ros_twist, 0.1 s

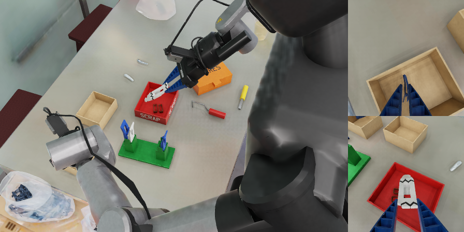R 369 -226 94, 60 40 -69, 55 -83 0, 27. L 547 83 43, 48 -24 -84, -45 -89 -1, 8. Camera 85 414 937, 22 -53 -82, -92 -38 0

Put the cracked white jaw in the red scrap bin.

right_twist: {linear: {x: 0.003, y: -0.001, z: -0.026}, angular: {x: 0.00, y: 0.00, z: 0.00}}
right_gripper: {position: 0.000}
left_twist: {linear: {x: -0.001, y: 0.002, z: -0.025}, angular: {x: 0.00, y: 0.00, z: 0.00}}
left_gripper: {position: 0.000}
